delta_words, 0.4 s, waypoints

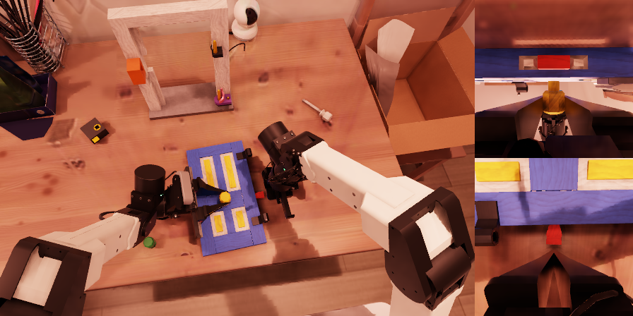R 84 734 230, -17 98 -3, -19 0 98, 0. L -30 710 207, 92 34 20, -21 -1 98, 26. Camera 752, 0 91 40, 100 0 0

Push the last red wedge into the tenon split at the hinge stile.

R left 14 up 1 near 3 L left 4 down 16 near 3 tipnear 3 ccw 1 tipleft 2 close 26
